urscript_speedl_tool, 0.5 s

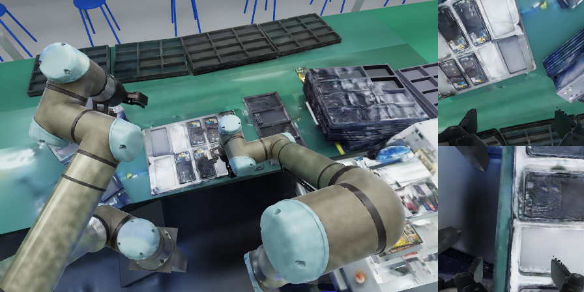R 40 907 450, 0 100 0, -31 0 95, 79. L -288 556 506, 2 88 47, -100 -1 7, 88. Camera 976, 0 85 53, 100 0 0

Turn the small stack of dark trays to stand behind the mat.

speedl(in_tool([0.000, 0.003, -0.005, 0.01, 0.01, 0.00]), a=5) # right
rq_move(1) # right
speedl(in_tool([0.000, 0.000, 0.000, 0.00, 0.00, 0.00]), a=5) # left
rq_move(0) # left
